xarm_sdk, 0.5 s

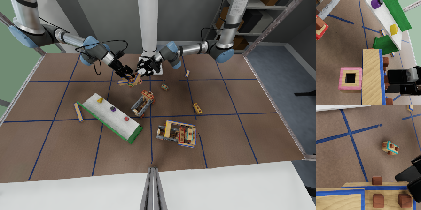R 343 -148 209, 17 61 -78, 31 72 63, 78. L 312 -87 221, 20 -80 -57, -18 -60 78, 57. Camera 857 1 809, -41 7 -91, 6 100 5
right.set_servo_cartesian([342.6, -148.3, 208.6, 141.0, -3.5, 159.7])
right.set_gripper_position(750)
left.set_servo_cartesian([311.7, -86.8, 221.3, 126.1, -15.1, 3.2])
left.set_gripper_position(554)

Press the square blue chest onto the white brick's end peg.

right.set_servo_cartesian([342.8, -148.5, 208.4, 141.0, -3.5, 159.7])
right.set_gripper_position(362)
left.set_servo_cartesian([315.0, -95.7, 215.6, 126.0, -15.2, 3.2])
left.set_gripper_position(559)
